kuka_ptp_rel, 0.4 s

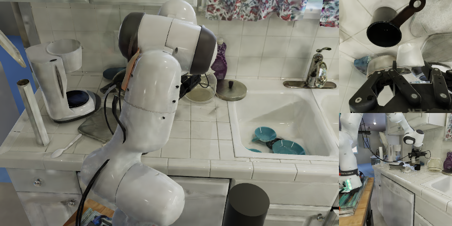R joints -3 26 24 -114 47 145 -104, 601 301 315, 7 63 -78, -100 9 -2, 55. Camera -381 -305 1095, 69 37 -62, 48 -88 0

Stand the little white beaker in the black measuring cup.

PTP_REL {A1 -6.47, A2 4.11, A3 4.44, A4 1.50, A5 11.52, A6 -0.93, A7 -10.85}
GRIP(14.3)
